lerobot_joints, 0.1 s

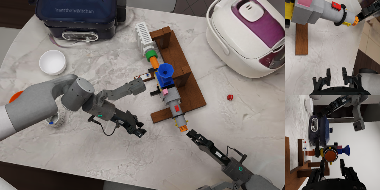R joints 42 88 -95 -122 -42 -7 -44, 311 -119 185, 53 85 3, -2 -2 100, 34. L joints -104 58 116 -114 -103 43 -24, 311 57 166, -11 -72 -69, -75 -40 53, 26. Camera 178 29 949, 30 5 -95, 16 -99 0
{"right_j1.pos": 41.6, "right_j2.pos": 88.2, "right_j3.pos": -94.6, "right_j4.pos": -122.2, "right_j5.pos": -42.0, "right_j6.pos": -7.1, "right_j7.pos": -44.1, "right_grip.pos": 48, "left_j1.pos": -103.5, "left_j2.pos": 58.4, "left_j3.pos": 116.1, "left_j4.pos": -113.9, "left_j5.pos": -103.0, "left_j6.pos": 43.4, "left_j7.pos": -24.3, "left_grip.pos": 37}

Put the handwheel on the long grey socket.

{"right_j1.pos": 41.3, "right_j2.pos": 88.5, "right_j3.pos": -94.9, "right_j4.pos": -122.1, "right_j5.pos": -42.3, "right_j6.pos": -7.3, "right_j7.pos": -44.3, "right_grip.pos": 50, "left_j1.pos": -105.0, "left_j2.pos": 73.6, "left_j3.pos": 118.6, "left_j4.pos": -120.6, "left_j5.pos": -89.2, "left_j6.pos": 41.0, "left_j7.pos": -27.2, "left_grip.pos": 95}
